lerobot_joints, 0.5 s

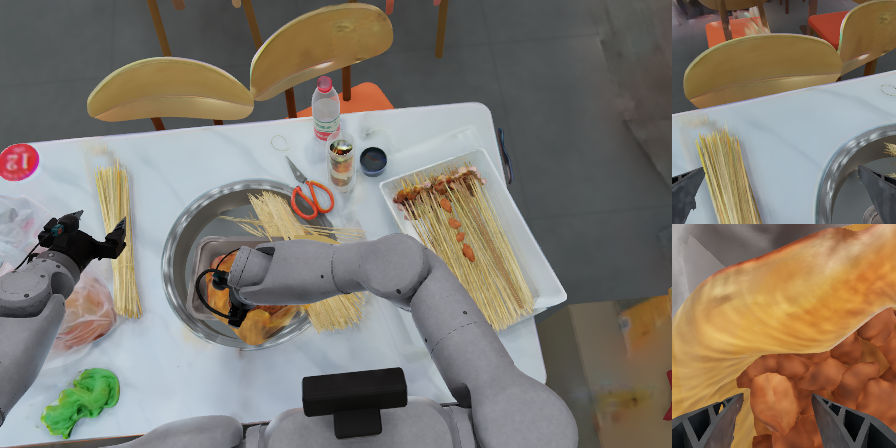R joints -20 -106 -35 -55 101 39 -6, 332 215 -10, 4 28 -96, 93 -37 -7, 36. L joints 76 11 -44 -100 -88 1 -10, 457 430 233, 79 -20 -58, -25 -97 -2, 82. Camera 9 17 1285, 35 -2 -94, -10 -100 -1
{"right_j1.pos": -20.3, "right_j2.pos": -105.6, "right_j3.pos": -34.6, "right_j4.pos": -54.8, "right_j5.pos": 101.3, "right_j6.pos": 39.3, "right_j7.pos": -5.9, "right_grip.pos": 43, "left_j1.pos": 76.4, "left_j2.pos": 11.1, "left_j3.pos": -43.9, "left_j4.pos": -100.3, "left_j5.pos": -88.2, "left_j6.pos": 1.3, "left_j7.pos": -9.7, "left_grip.pos": 100}

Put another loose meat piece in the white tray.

{"right_j1.pos": -20.3, "right_j2.pos": -105.7, "right_j3.pos": -34.8, "right_j4.pos": -54.9, "right_j5.pos": 101.1, "right_j6.pos": 39.2, "right_j7.pos": -5.9, "right_grip.pos": 29, "left_j1.pos": 76.4, "left_j2.pos": 11.1, "left_j3.pos": -43.9, "left_j4.pos": -100.3, "left_j5.pos": -88.2, "left_j6.pos": 1.3, "left_j7.pos": -9.7, "left_grip.pos": 100}
